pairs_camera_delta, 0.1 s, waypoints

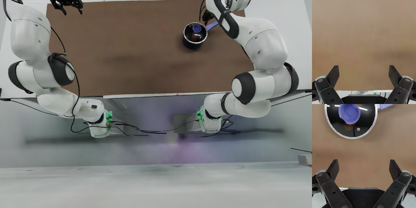R 338 -484 978, 1 19 98, 98 -18 2, 87. L -469 -514 935, 2 28 96, 100 -5 0, 87. Camera 1137, 0 -21 -98

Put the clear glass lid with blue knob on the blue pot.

R: position x=+5 y=+16 z=-14 rotation rx=-0.7 ry=-1.7 rz=-1.3 grip=+1 | L: position x=+0 y=+0 z=+0 grip=+1
